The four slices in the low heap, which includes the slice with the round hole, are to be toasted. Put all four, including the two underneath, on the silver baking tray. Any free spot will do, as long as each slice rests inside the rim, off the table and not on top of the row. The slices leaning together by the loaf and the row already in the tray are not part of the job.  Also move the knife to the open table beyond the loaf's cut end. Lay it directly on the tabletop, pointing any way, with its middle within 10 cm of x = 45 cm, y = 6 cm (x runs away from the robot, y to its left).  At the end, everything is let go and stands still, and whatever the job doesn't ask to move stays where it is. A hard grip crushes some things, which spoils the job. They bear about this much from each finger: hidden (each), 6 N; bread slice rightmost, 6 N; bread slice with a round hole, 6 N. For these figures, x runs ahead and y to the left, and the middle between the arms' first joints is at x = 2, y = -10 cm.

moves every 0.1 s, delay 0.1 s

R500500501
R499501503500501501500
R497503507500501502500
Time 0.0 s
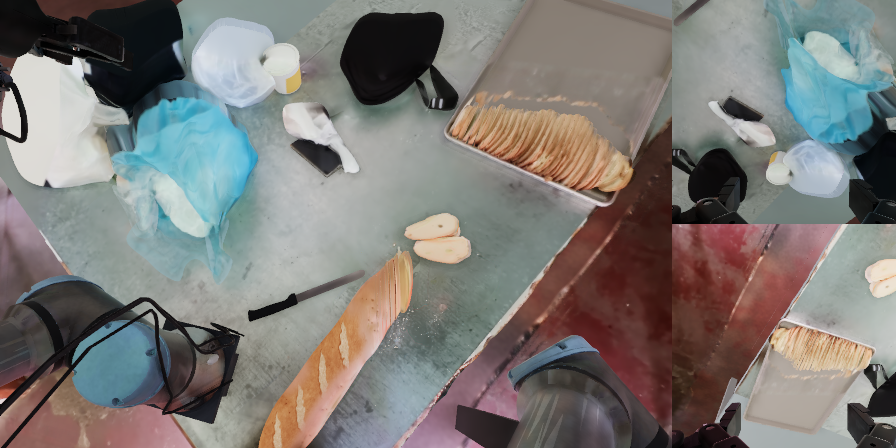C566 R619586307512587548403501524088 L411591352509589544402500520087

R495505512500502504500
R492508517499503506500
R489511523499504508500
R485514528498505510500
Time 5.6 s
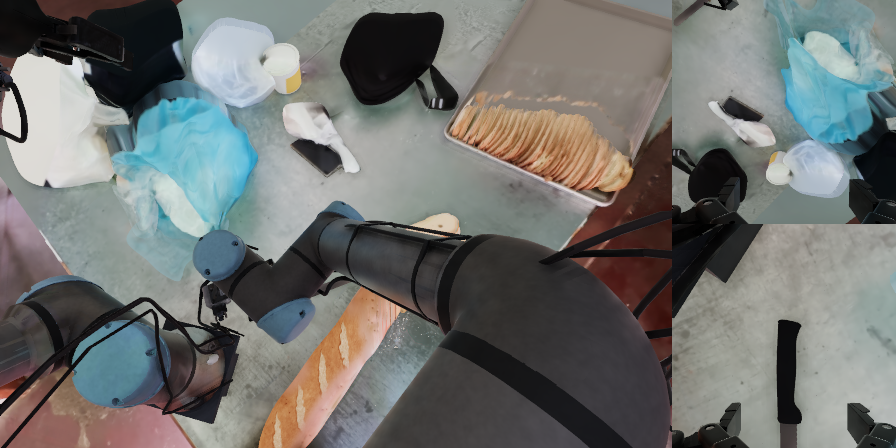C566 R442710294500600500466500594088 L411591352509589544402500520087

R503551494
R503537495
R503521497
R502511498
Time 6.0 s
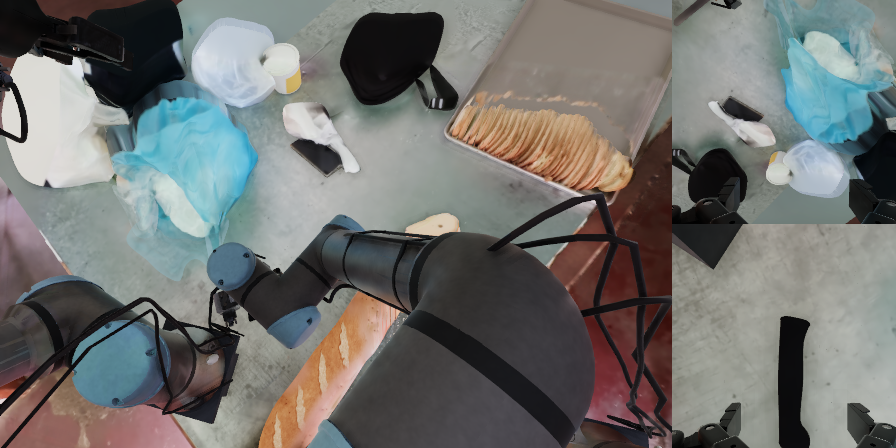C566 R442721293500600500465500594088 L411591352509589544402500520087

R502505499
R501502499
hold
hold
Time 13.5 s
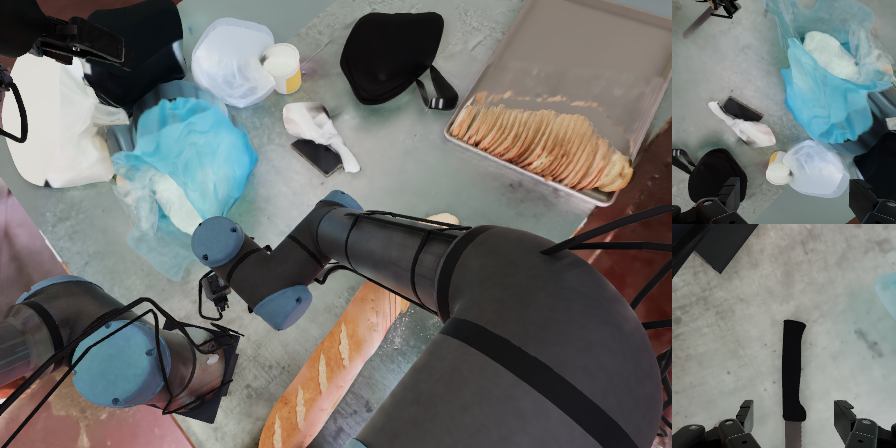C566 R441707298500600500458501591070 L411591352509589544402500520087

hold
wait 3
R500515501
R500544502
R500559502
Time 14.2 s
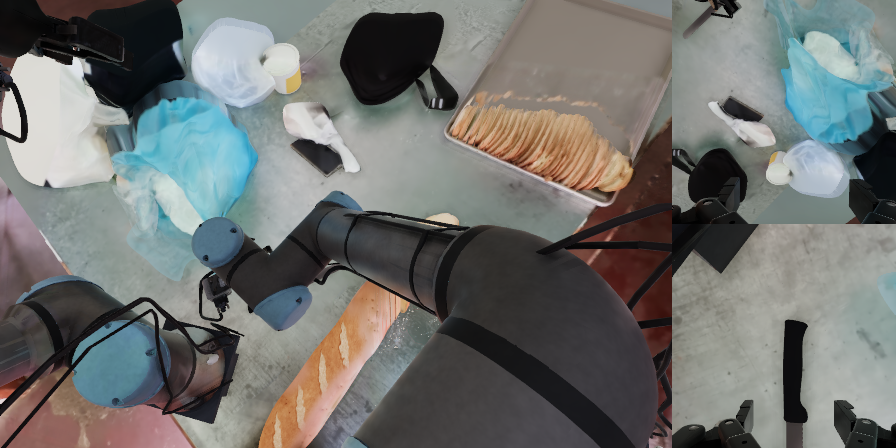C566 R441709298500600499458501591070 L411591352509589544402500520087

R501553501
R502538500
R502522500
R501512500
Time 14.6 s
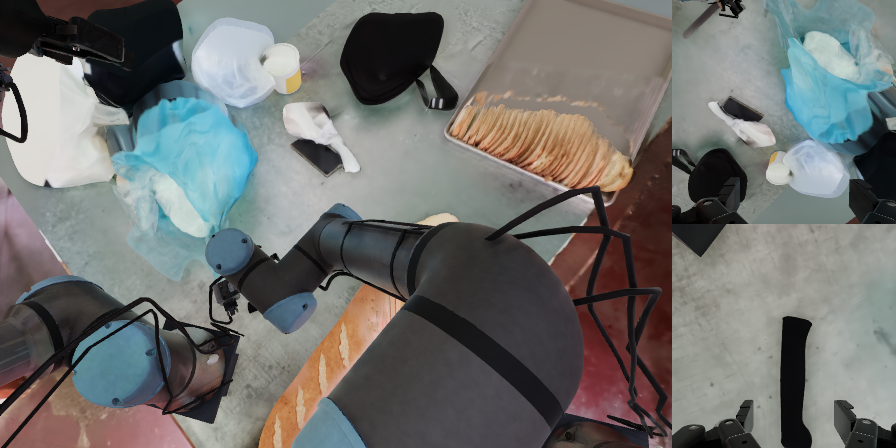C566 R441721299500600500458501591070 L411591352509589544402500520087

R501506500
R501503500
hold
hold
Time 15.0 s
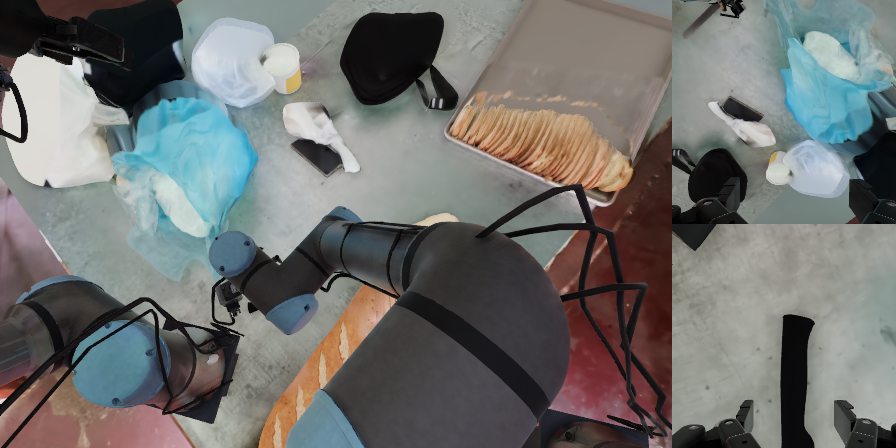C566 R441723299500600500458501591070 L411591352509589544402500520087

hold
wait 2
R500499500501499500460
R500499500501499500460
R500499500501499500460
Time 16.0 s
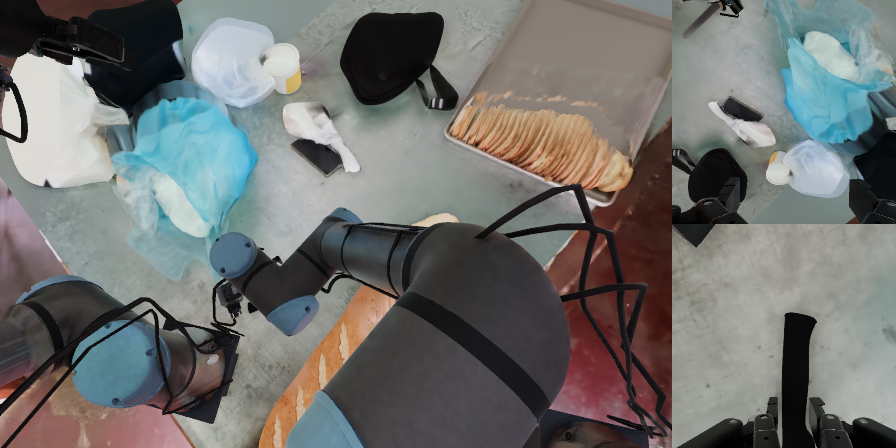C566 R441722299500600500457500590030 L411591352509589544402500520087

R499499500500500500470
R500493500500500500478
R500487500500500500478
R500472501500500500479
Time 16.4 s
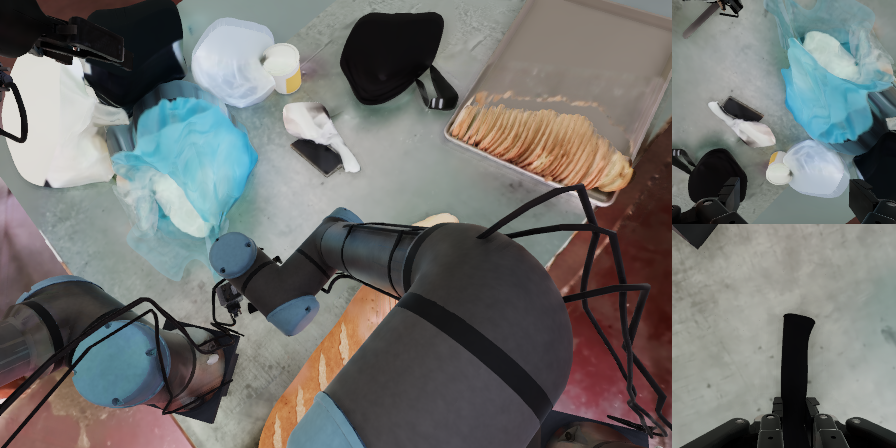C566 R441721298500600500457500590022 L411591352509589544402500520087

R501458502
R507445512
R513435522
R522432537
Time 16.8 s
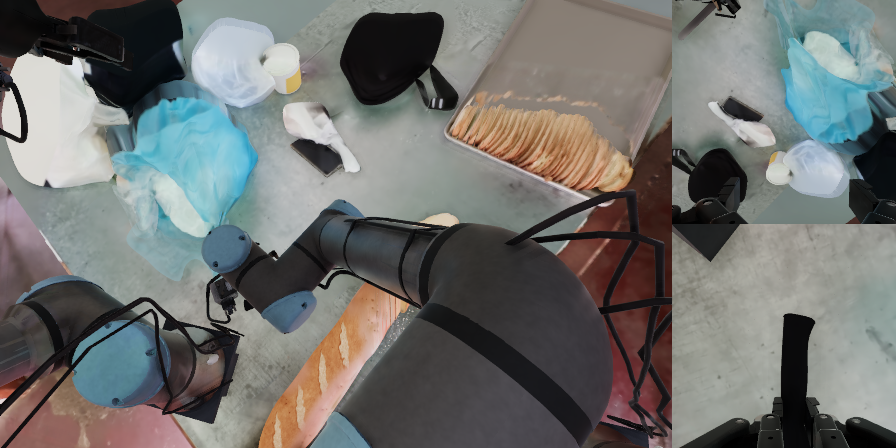C566 R442711300500600500457500590022 L411591352509589544402500520087

R530432549
R525449542
R519466531
R511481518
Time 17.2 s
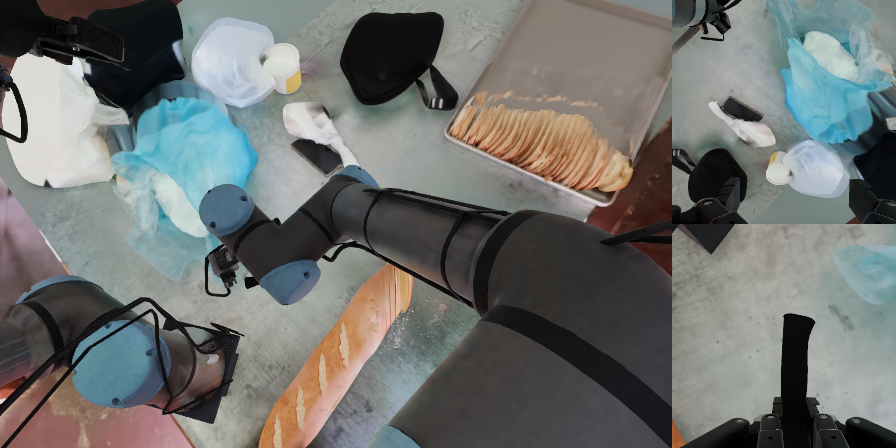C566 R448696310500600500457500590022 L411591352509589544402500520087

R506490509
R503495505
R501498503
hold
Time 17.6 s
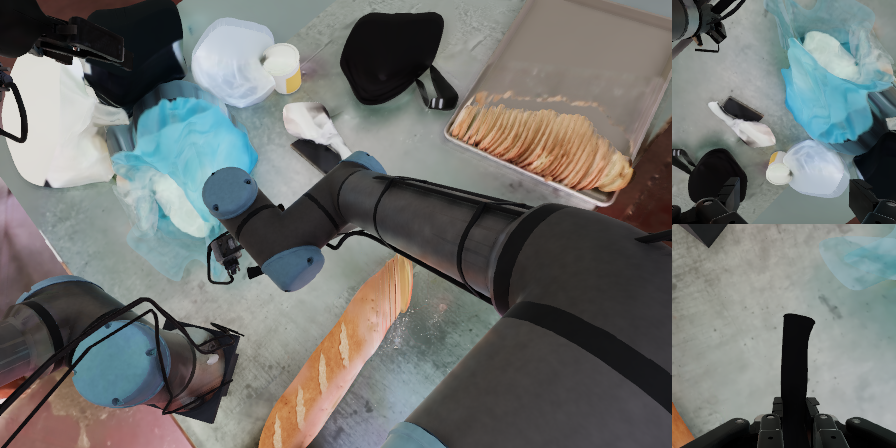C566 R449694312500600500457500590022 L411591352509589544402500520087

hold
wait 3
R508518518
R529555558500499500490
R554592595500497500490
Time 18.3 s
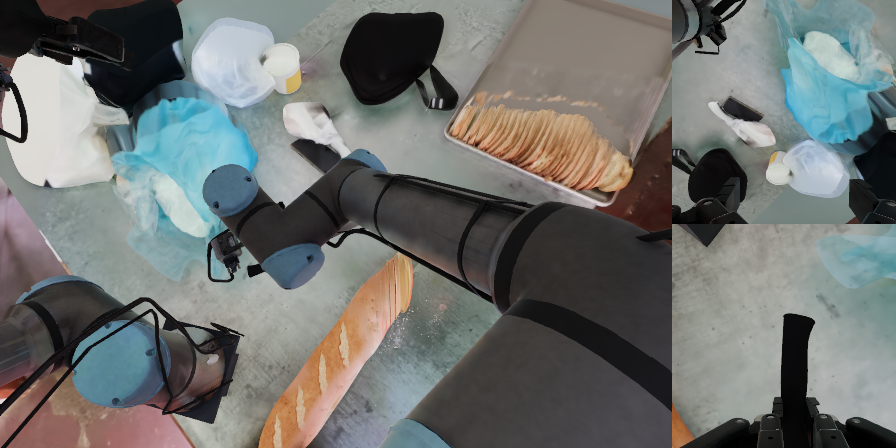C566 R450696315500600500457500590022 L411591352509589544402500520087

R551584586
R541565565
R539557553
R527538534
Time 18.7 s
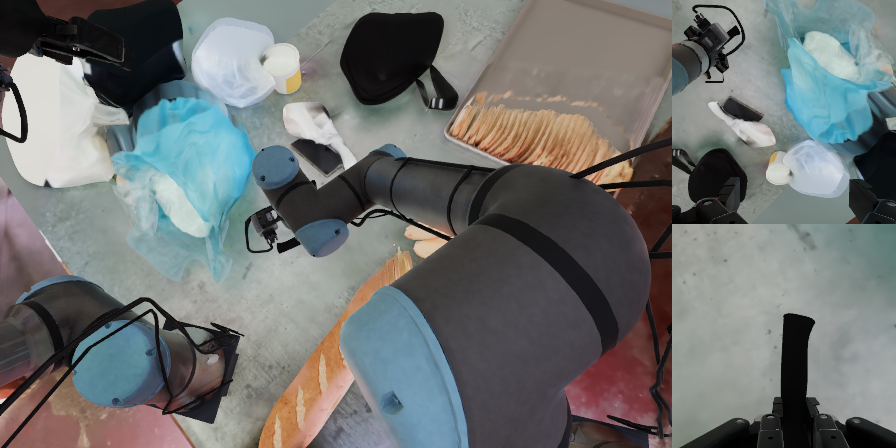C566 R461715335500600500455500589022 L411591352509589544402500520087

R519526523
R511516514
R506508507
R502504503
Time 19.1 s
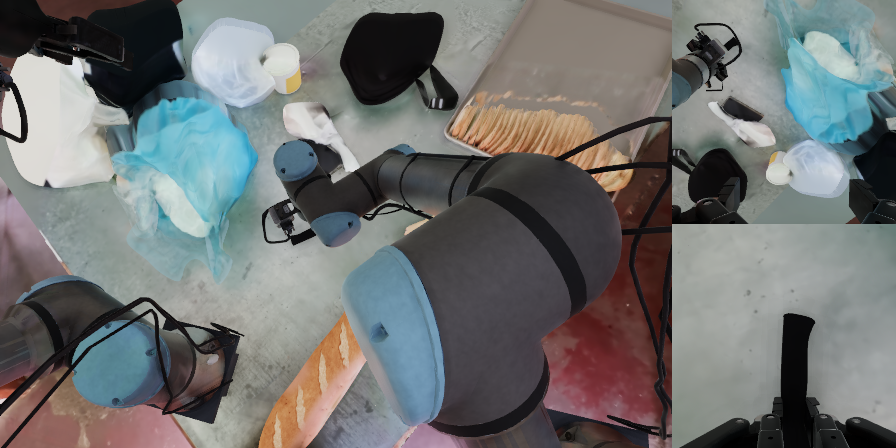C566 R466721341500600500455500589022 L411591352509589544402500520087

hold
R498498498
R498497497
R498497497
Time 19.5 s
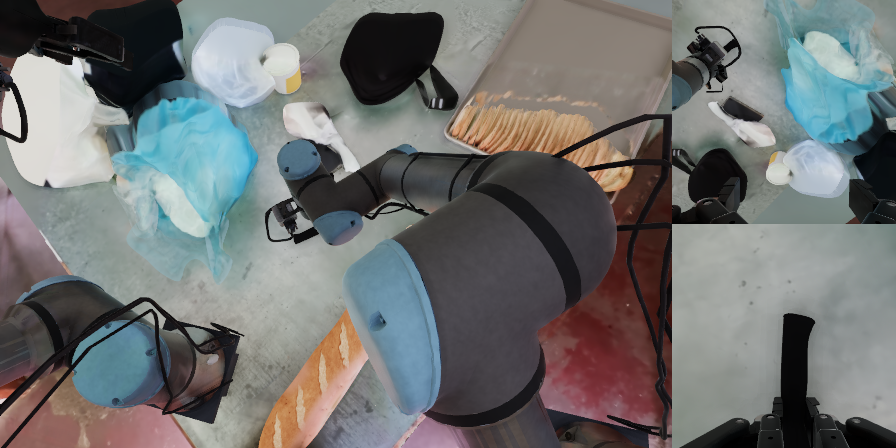C566 R466722341500600500455500589022 L411591352509589544402500520087

R498497497
R499497498
R499497499
hold
hold
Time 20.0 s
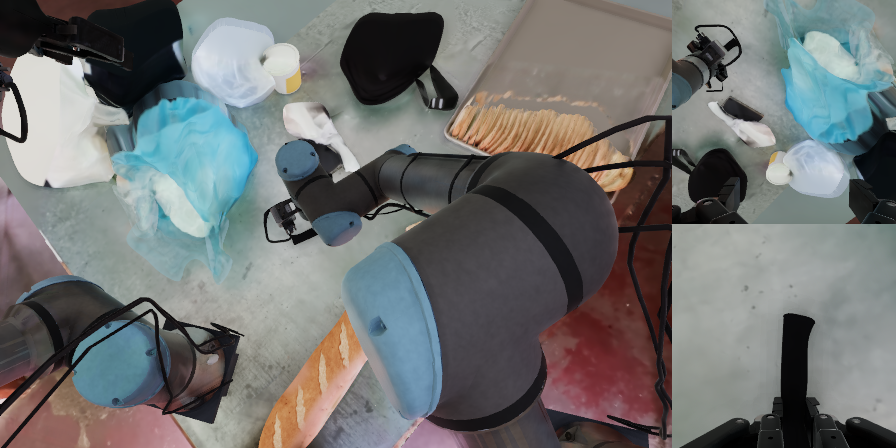C566 R466721340500600500455500589022 L411591352509589544402500520087

hold
hold
hold
R501501501500500500540
R501501501500500500540
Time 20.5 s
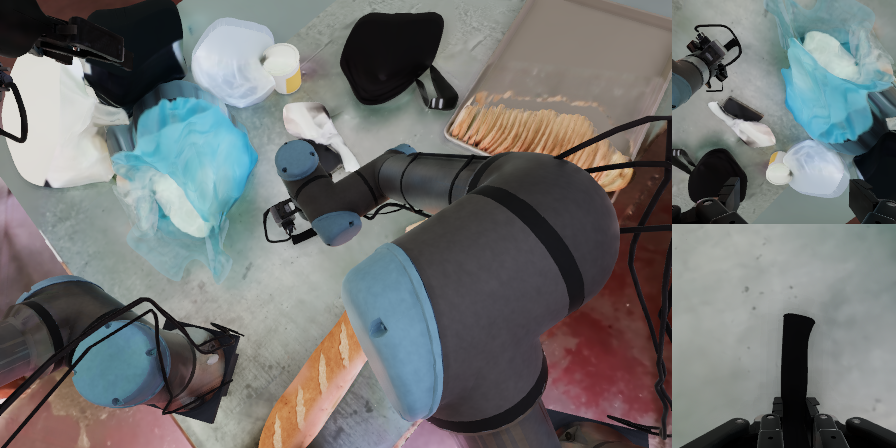C566 R466721340500600500455500589022 L411591352509589544402500520087

R501501501500500500540
R500501500500500500540
R500494500500500500540
R500487500500500500524
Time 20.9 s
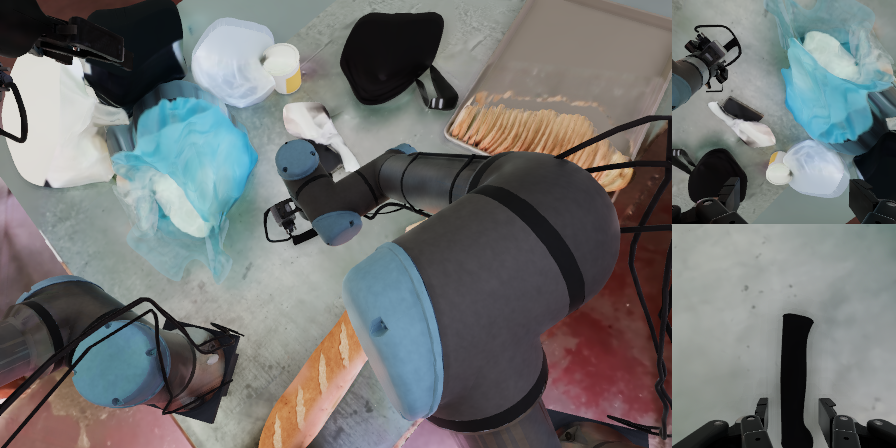C566 R466721341500600500455500589061 L411591352509589544402500520087

R501471499500500500509
R502456500500500500509
R513443499
R525434498
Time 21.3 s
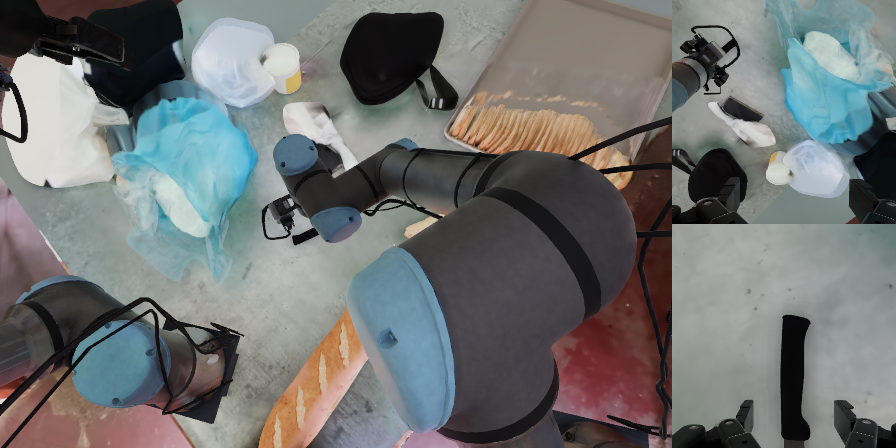C566 R467714341500600500455500589070 L411591352509589544402500520087

R524446498
R519462498
R512478498
R506489498
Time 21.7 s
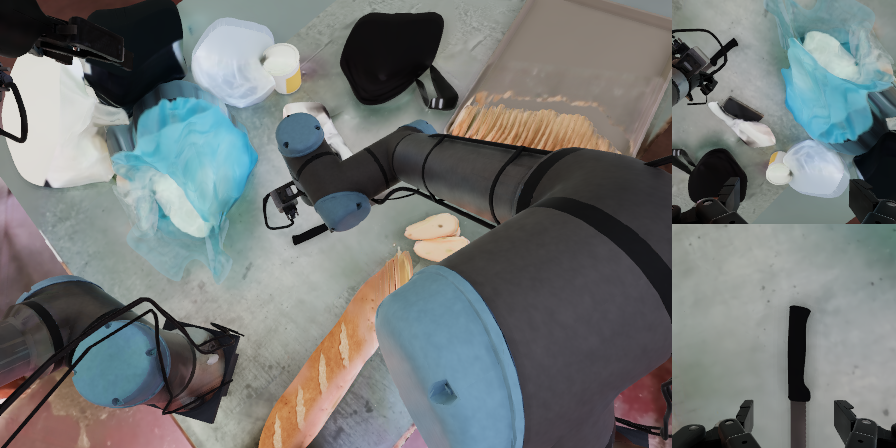C566 R472702341500600500455500589070 L411591352509589544402500520087

R503494498
R501497499
R500498499
hold
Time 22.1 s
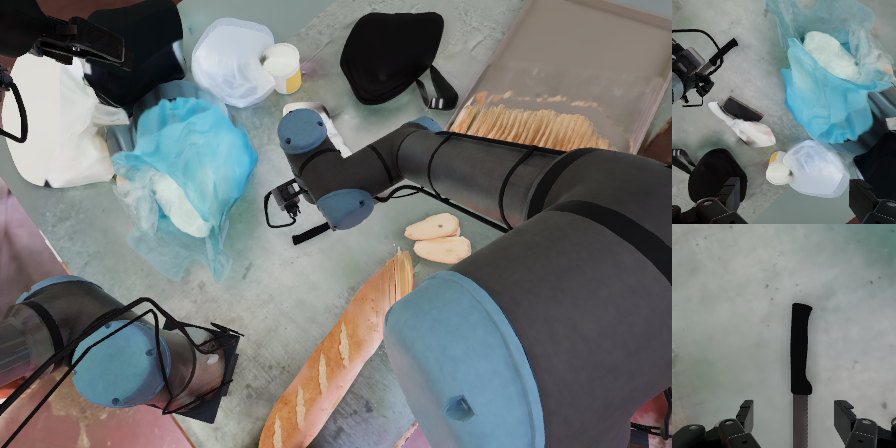C566 R472700340500600500455500589070 L411591352509589544402500520087

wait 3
R515504503499501499500
R554512508496504498500
R606521511493509496500
R599519510493508496500
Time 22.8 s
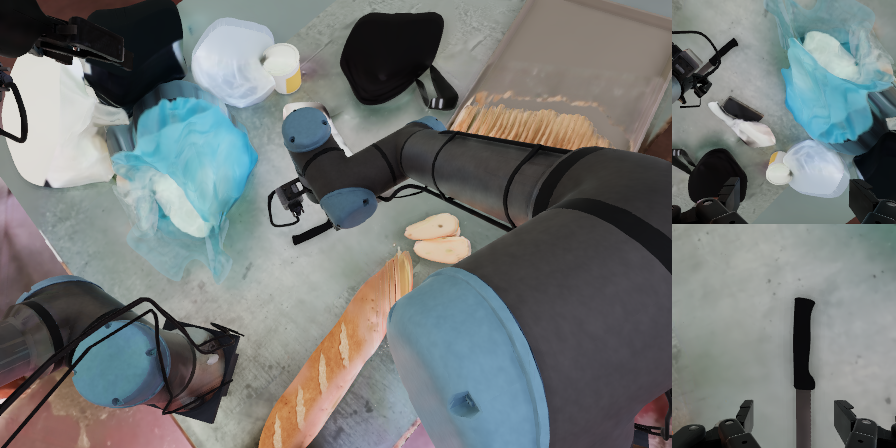C566 R479702341501600498456502590070 L411591352509589544402500520087

R633524503490512495500
R602519499492509496500
R623522488490511496500
R625522479490512497500
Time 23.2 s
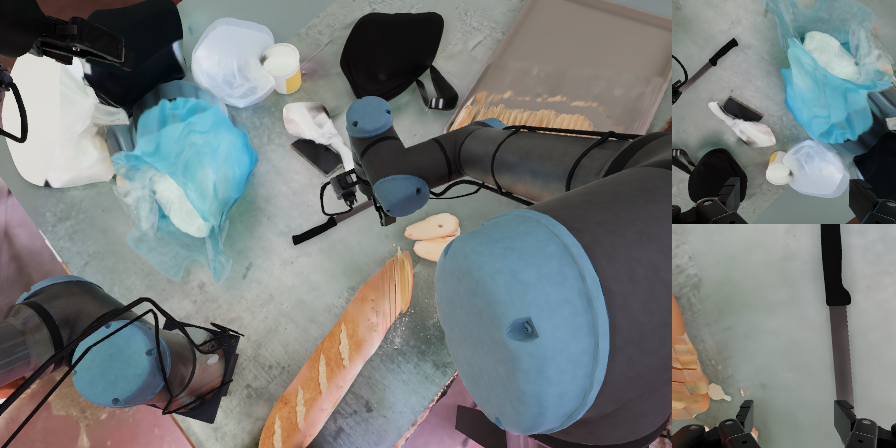C566 R508707342504599490464510593070 L411591352509589544402500520087

R600517480492510498500
R583514480493508499500
R552508486495505499500
R532505491497503500500
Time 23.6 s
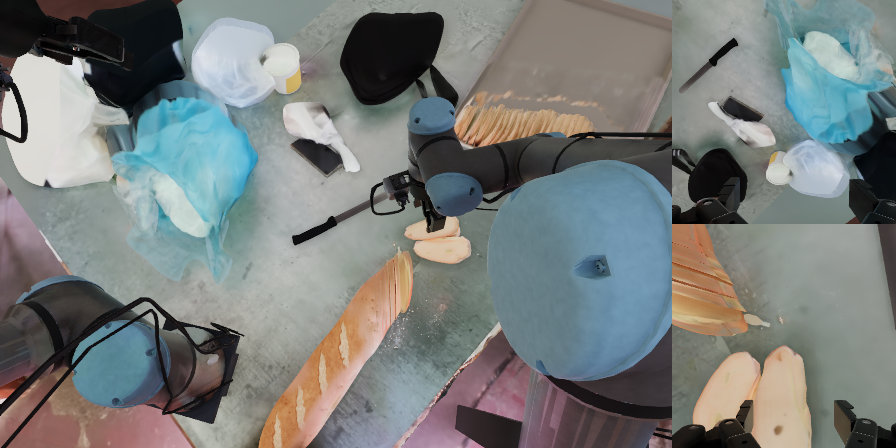C566 R532711338505598483472518594070 L411591352509589544402500520087

R517502495
R509501497
R504501499
R502500499
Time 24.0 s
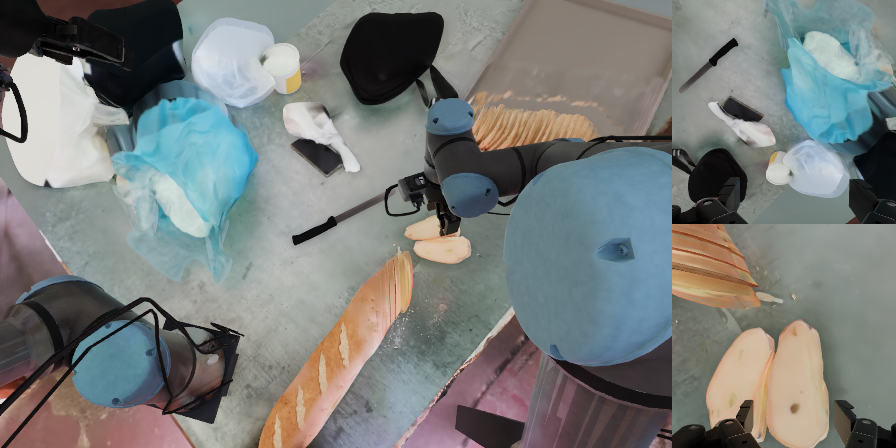C566 R536712337505598482474519595070 L411591352509589544402500520087

hold
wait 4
R498509501500499500500
R495527501500497499500
R493536500499496499500
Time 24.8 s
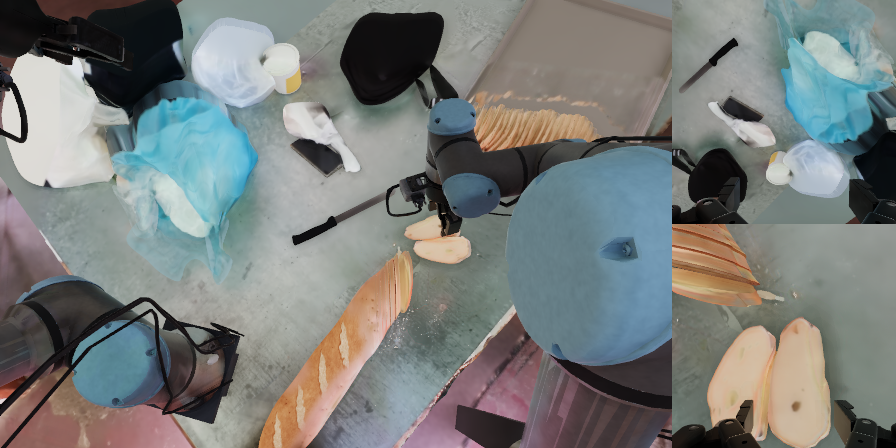C566 R536713337505598482473519595070 L411591352509589544402500520087

R494533499499496499500
R496524499
R498514499
R499508500
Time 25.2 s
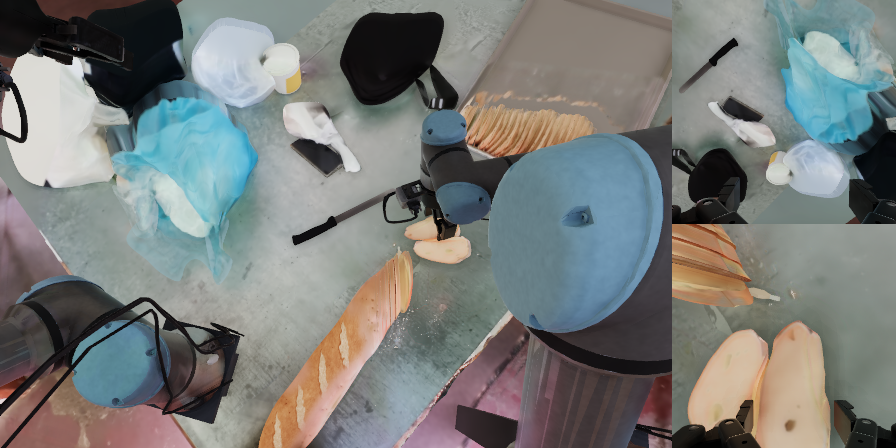C566 R534720336506598482471519594070 L411591352509589544402500520087

R500504500
R500502500
hold
hold
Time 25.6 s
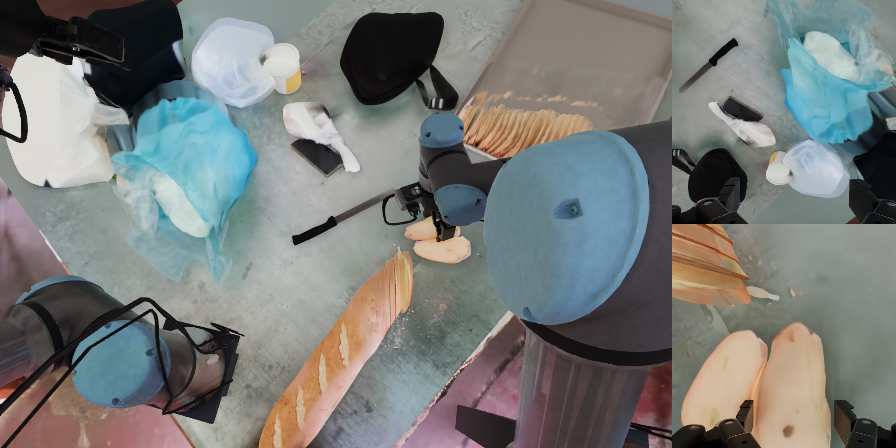C566 R534721336506598481470520593070 L411591352509589544402500520087

hold
hold
R500499500500501500488
R500499500500501500488
R500499500500501500488
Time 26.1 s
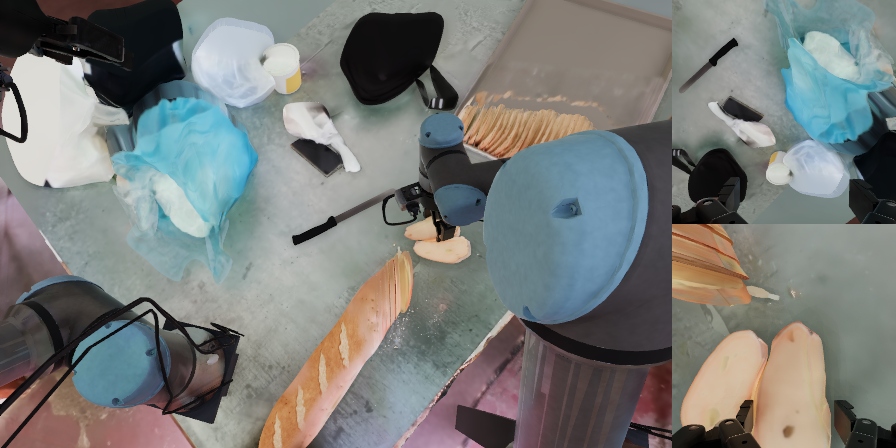C566 R534721336506598481470520593070 L411591352509589544402500520087

hold
R500492500
R500485501
R501470501
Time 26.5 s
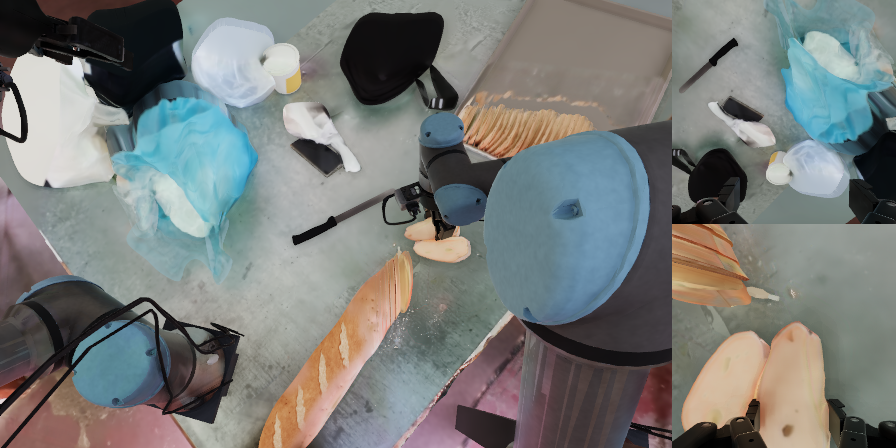C566 R534720336506598481471520594058 L411591352509589544402500520087

R502457502
R511444508
R521435514
R535432524
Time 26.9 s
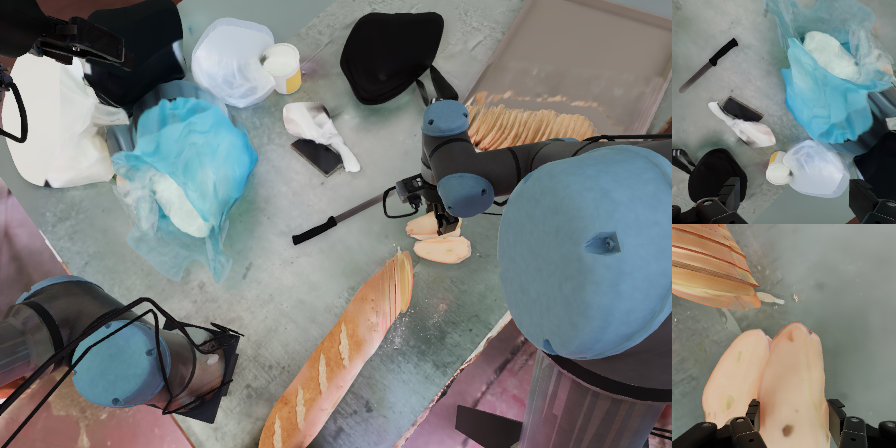C566 R536709337506598481471520594058 L411591352509589544402500520087

R547432532
R540449527
R546451531
R550451533
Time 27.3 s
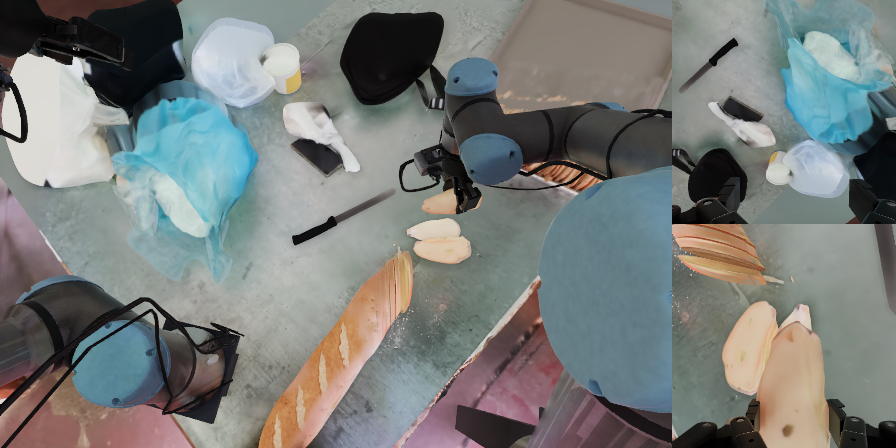C566 R545695344506598481471520594058 L411591352509589544402500520087

R557447538
R562443542
R549455533
R541463527
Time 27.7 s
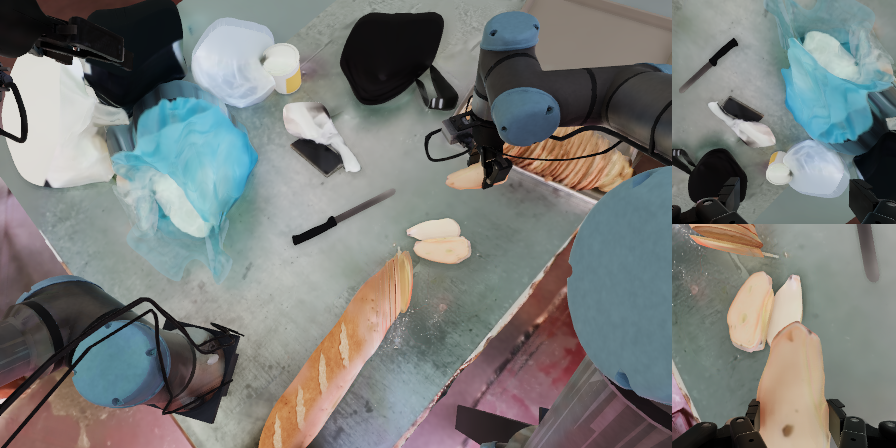C566 R558682353506598481471520594058 L411591352509589544402500520087

R533470522
R523480515
R515487510
R509493506
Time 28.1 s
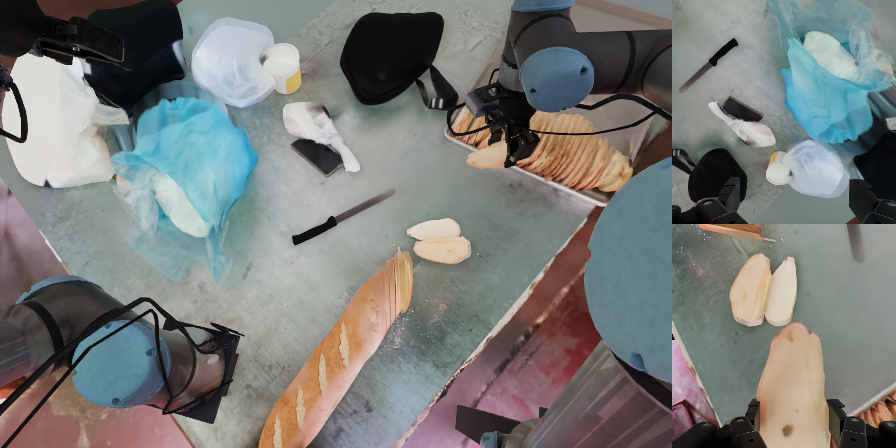C566 R566676358506598481471520594058 L411591352509589544402500520087

R505496503
R502498502
R501499501
hold
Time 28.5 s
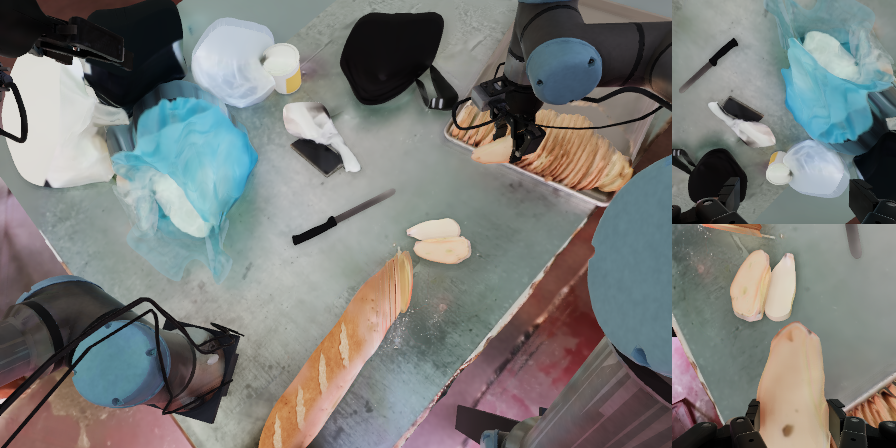C566 R567675359506598481471520594058 L411591352509589544402500520087

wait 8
R502501503500499501500
R509503515500497501500
R519506532501494502500
R533509553502490504500
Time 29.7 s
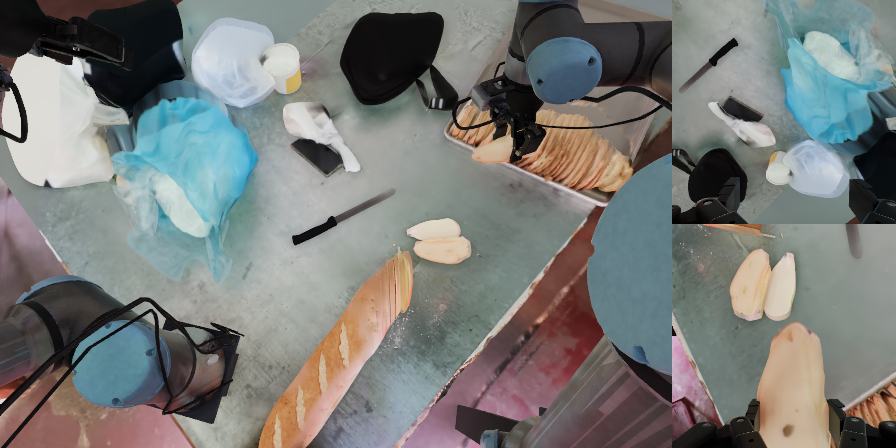C566 R568675361506598481469519593058 L411591352509589544402500520087

R548515572502486505500
R564521588503482506500
R580528600504478506500
R566524579503482505500
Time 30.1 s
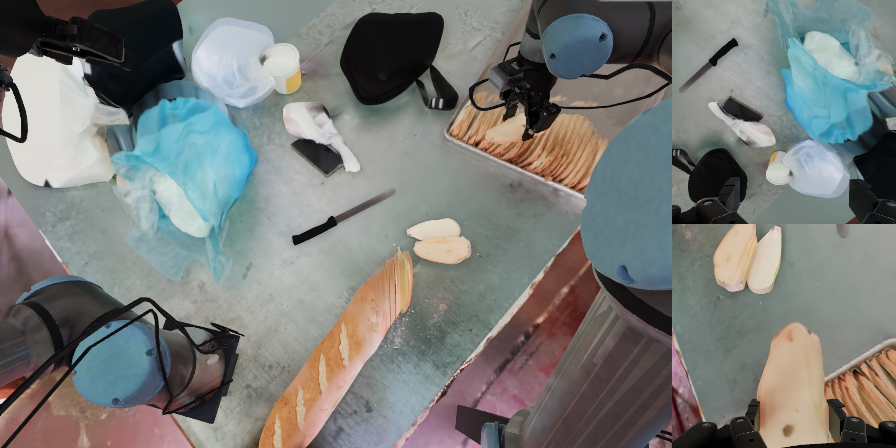C566 R579679379504599484457516589058 L411591352509589544402500520087

R578530582504481505500
R589538583504479505500
R574532565503483504500
R588540568504480504500
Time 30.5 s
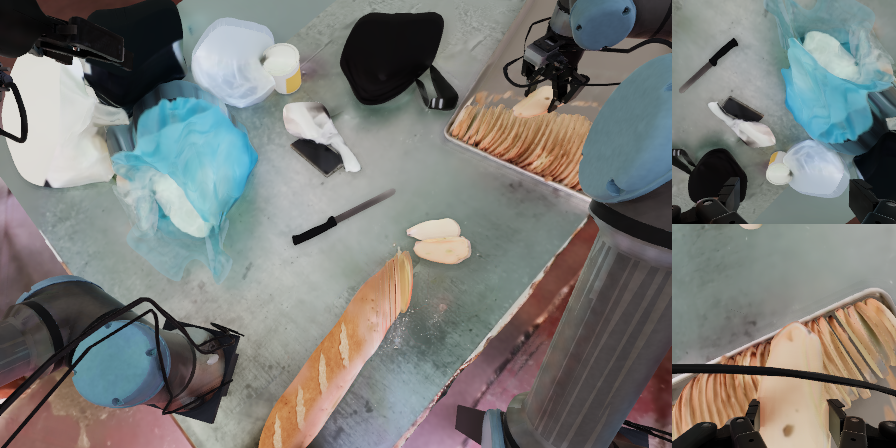C566 R598686399502599488443511581058 L411591352509589544402500520087

R599547567505478503500
R581539552504482502500
R593546551504480502500
R599552546504479502500
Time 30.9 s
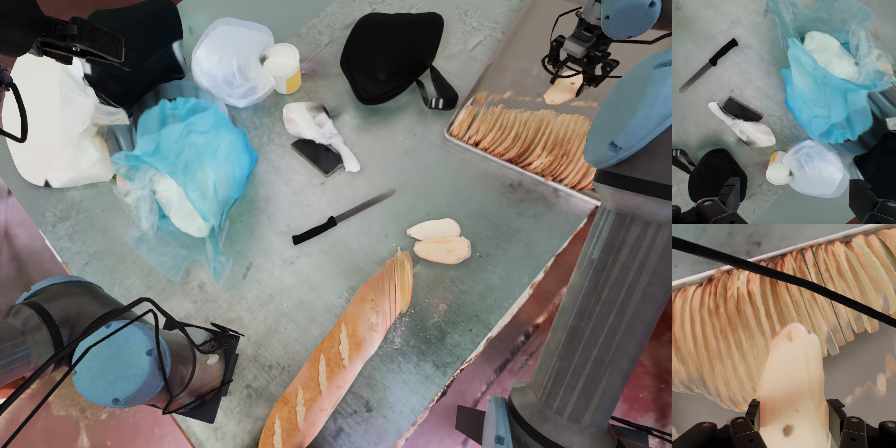C566 R619696414501600492430507571058 L411591352509589544402500520087

R608559542505477502500
R587548531504482502500
R586549524504482501500
R581547517504483501500
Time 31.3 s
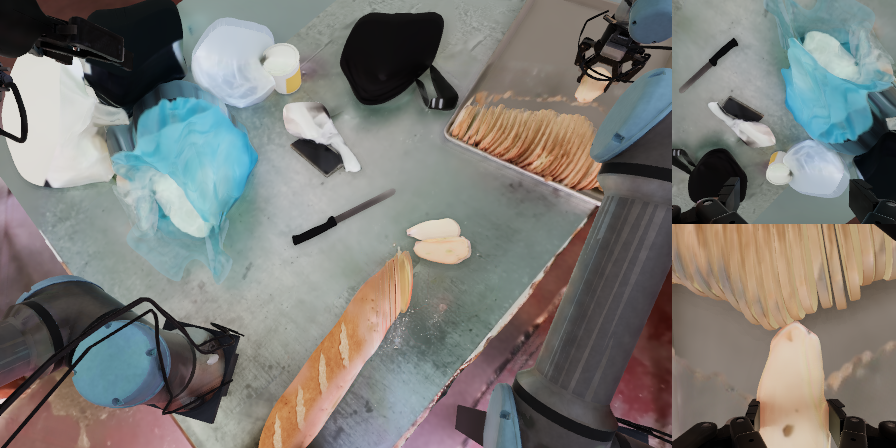C566 R642708424501600496419503558058 L411591352509589544402500520087

R577546512503483500500
R568541508503485500500
R552532504502489500500
R535521502502493500500
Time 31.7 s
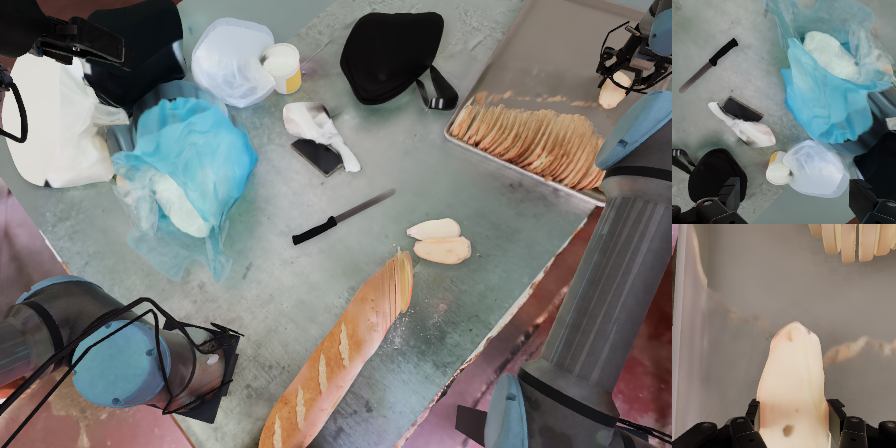C566 R659719427501600498412502547058 L411591352509589544402500520087

R521513500501496500500
R511507500
R506504500
R503502500
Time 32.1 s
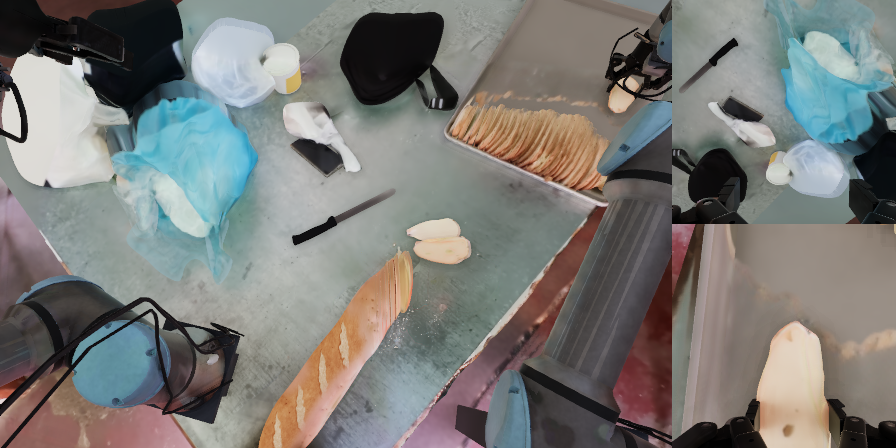C566 R664722427501600499410501544058 L411591352509589544402500520087

R502501500
hold
hold
hold
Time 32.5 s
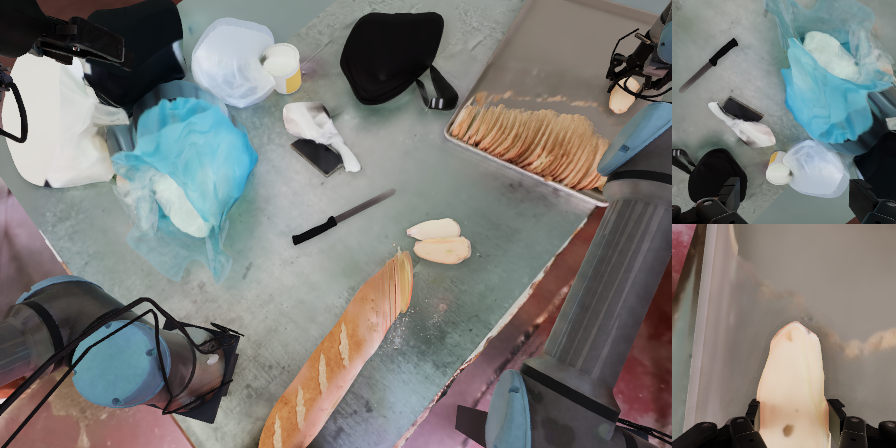C566 R664722427501600499410501544058 L411591352509589544402500520087

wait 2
R500500500500500500514
R500500500500500500514
R500499500500500500514
R500499500500500500514
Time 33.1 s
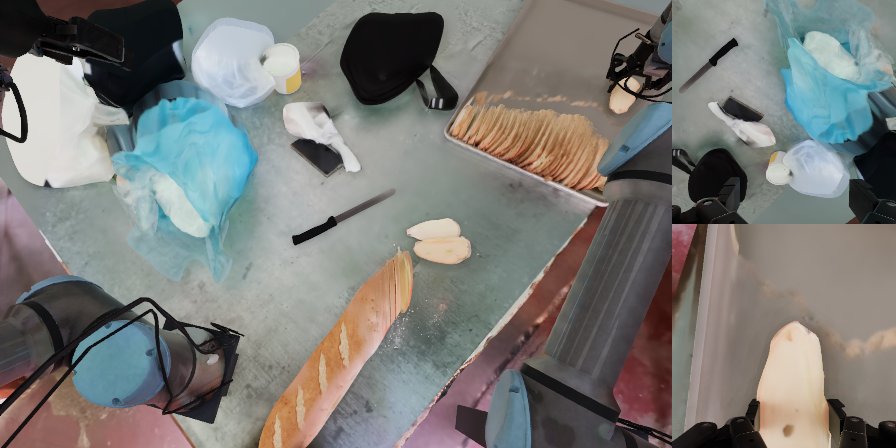C566 R664722427501600499410501544069 L411591352509589544402500520087

R500493500
R500486500
R499470499
R498454499
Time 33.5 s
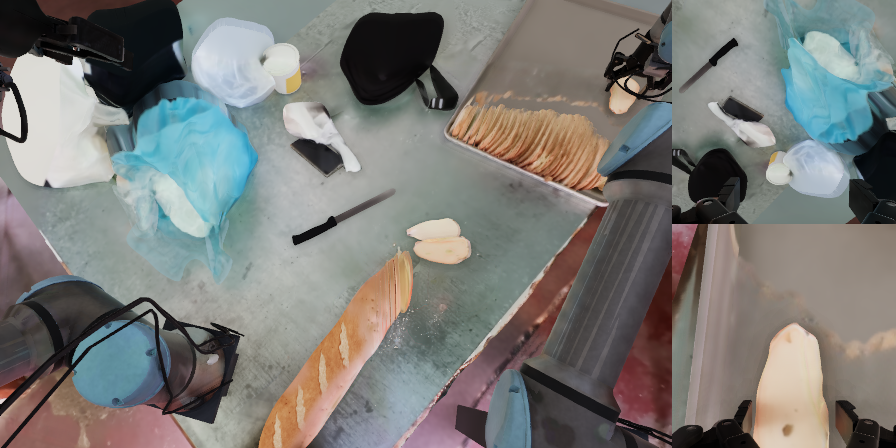C566 R664721427501600499410501544072 L411591352509589544402500520087

R489441492
R481432484
R467429473
R456429464
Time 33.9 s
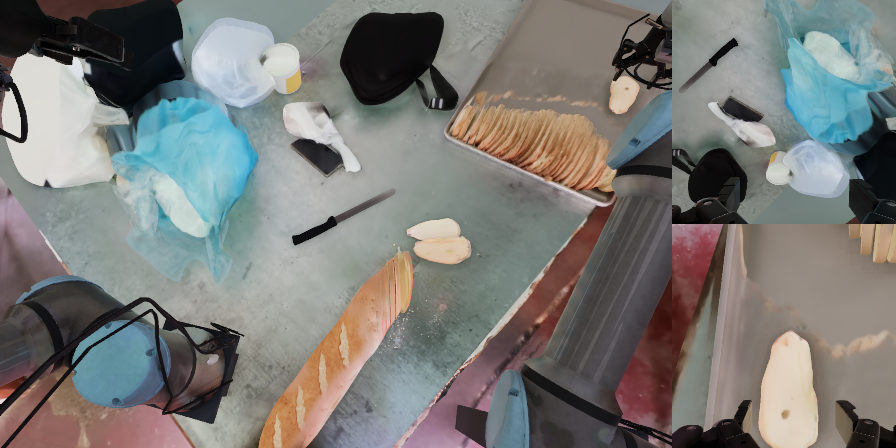C566 R661707425501600499410501544072 L411591352509589544402500520087

R462446469
R457448464
R453449461
R454452462
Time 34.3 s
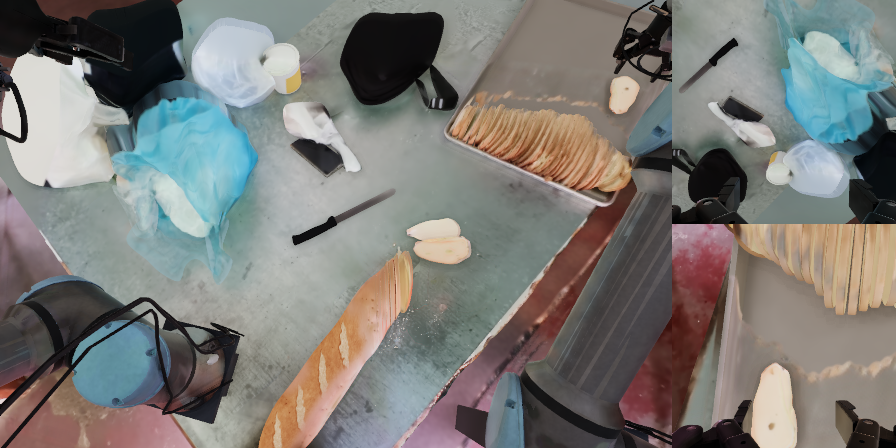C566 R652694416501600499410501544072 L411591352509589544402500520087

R456454463
R467466473
R478477482
R488487490
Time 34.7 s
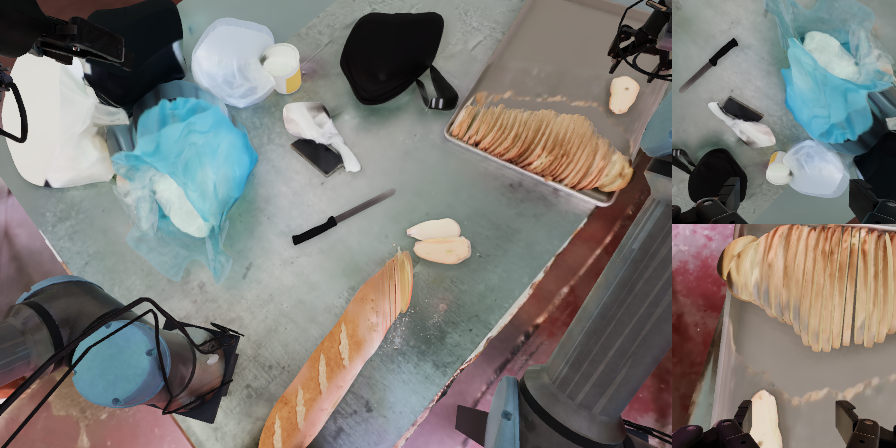C566 R642684408501600499410501544072 L411591352509589544402500520087

R494492496
R497496499
hold
R501501502
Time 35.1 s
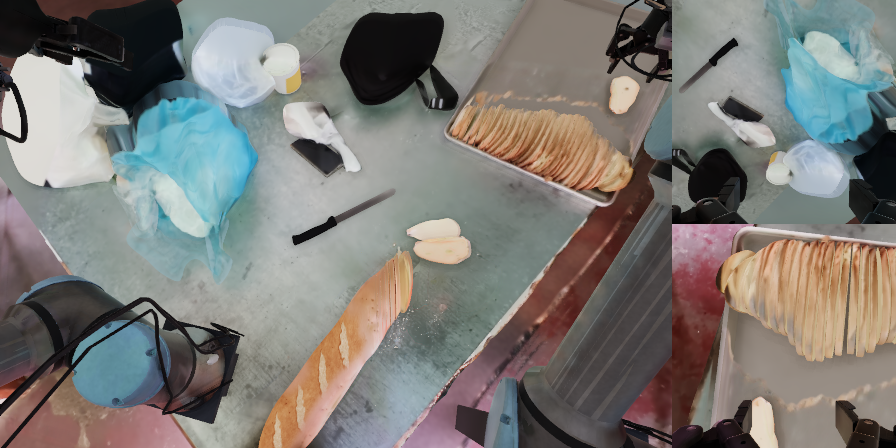C566 R640682406501600499410501544072 L411591352509589544402500520087

R502502502
R503502502
R503502502
R502503501
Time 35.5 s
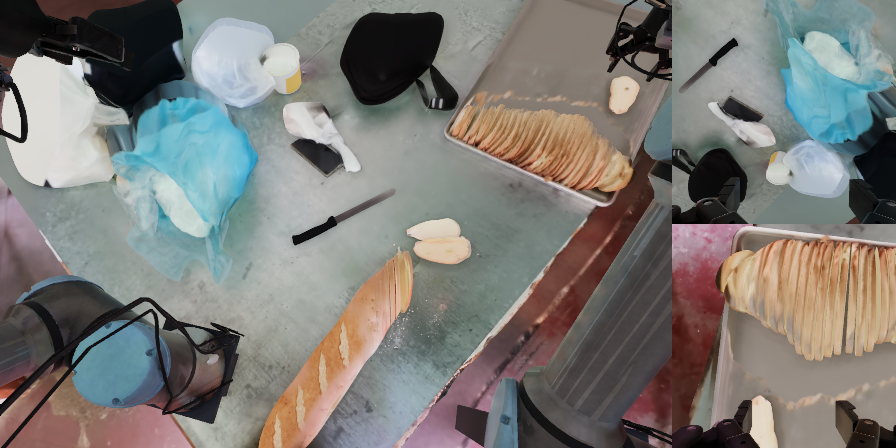C566 R640681407501600500410501544072 L411591352509589544402500520087

R501503500
R501502499
hold
hold
